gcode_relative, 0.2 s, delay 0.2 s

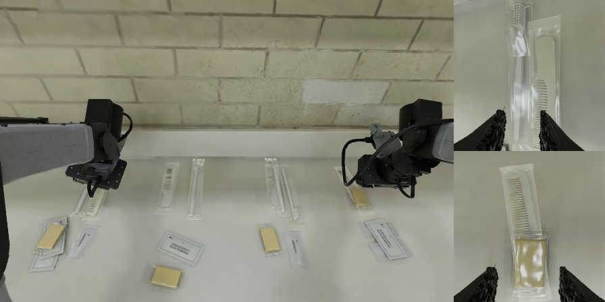R 400 -338 77, 44 -5 -90, -6 -100 3, 47. L 409 318 75, 40 45 -80, 2 -87 -49, 27. Camera 3 33 548, 73 -4 -69, -3 -100 3

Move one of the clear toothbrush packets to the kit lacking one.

T1 G91 G1 X0.1 Y21.1 Z1.0 A0.3 B0.2 C0.3 S25.9
T2 G91 G1 X-17.2 Y9.2 Z0.7 A-2.8 B0.1 C0.8 S67.5
